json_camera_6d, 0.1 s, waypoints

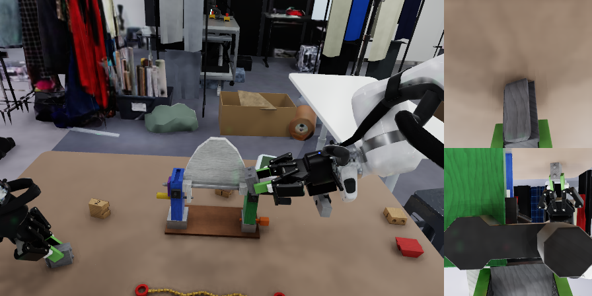R 84 76 720, -96 23 14, -1 49 -87, 47. L -365 224 686, 42 69 59, -35 -48 81, 25. Camera 593, 6 -87 -49
{"right": {"position": [0.084, 0.076, 0.720], "rotation": [0.274, 0.837, 0.474, -0.008, 0.495, -0.869], "gripper": 0.047}, "left": {"position": [-0.365, 0.224, 0.686], "rotation": [-0.838, 0.544, -0.042, -0.351, -0.478, 0.805], "gripper": 0.025}}

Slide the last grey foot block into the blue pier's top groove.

{"right": {"position": [0.085, 0.072, 0.731], "rotation": [0.276, 0.836, 0.474, -0.001, 0.493, -0.870], "gripper": 0.048}, "left": {"position": [-0.365, 0.224, 0.685], "rotation": [-0.840, 0.541, -0.033, -0.339, -0.478, 0.810], "gripper": 0.000}}
